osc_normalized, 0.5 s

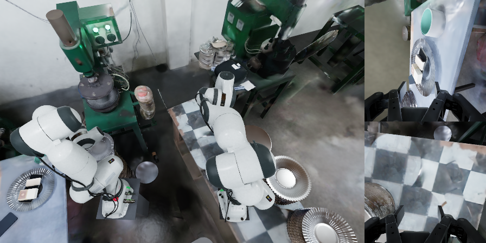R 444 -240 217, 0 0 -100, 82 57 0, 70. L 114 718 84, -52 76 -39, 19 -35 -92, 61. Camera -193 -41 1245, 49 1 -87, 3 -100 1

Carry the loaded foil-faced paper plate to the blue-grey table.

[0.000, 0.000, 0.000, 0.000, 0.000, 0.000, -0.56, -0.001, -0.001, -0.011, -0.005, 0.009, 0.004, -0.57]
